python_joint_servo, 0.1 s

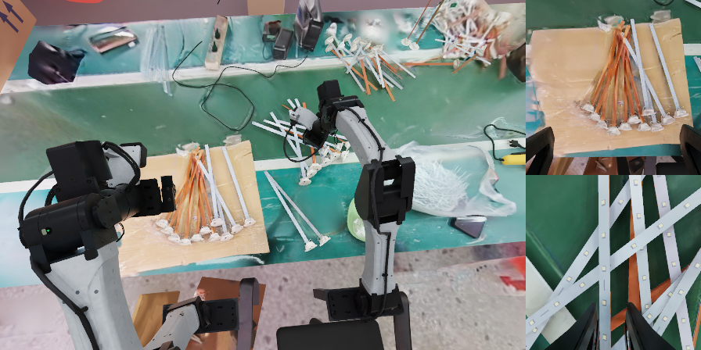R joints 6 136 117 -57 -15 -49, 509 -136 48, 20 28 -94, 83 -55 1, 23. L joints 13 76 98 -84 6 10, 269 272 307, 48 0 -88, 1 -100 1, 98. Camera 72 43 829, 38 -2 -93, -8 -100 -1
right.servo_j([0.098, 2.369, 2.037, -1.003, -0.257, -0.855])
right.gripper.move(0.023)
left.servo_j([0.220, 1.319, 1.706, -1.472, 0.110, 0.180])
left.gripper.move(0.098)

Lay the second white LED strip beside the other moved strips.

right.servo_j([0.095, 2.376, 1.996, -0.988, -0.260, -0.848])
right.gripper.move(0.024)
